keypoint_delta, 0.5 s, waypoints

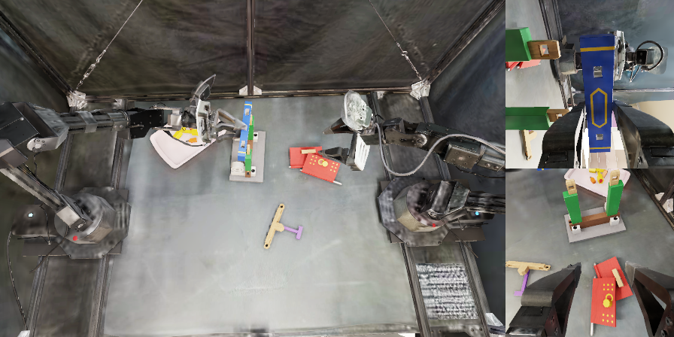R 190 667 325, -74 64 23, 30 0 95, 49. L -20 660 353, 99 3 -12, 3 -100 1, 30. Camera 869, 1 94 35, 100 -1 0

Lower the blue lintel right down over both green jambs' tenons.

R500500500499500496501500504 L511511511499521509502461510
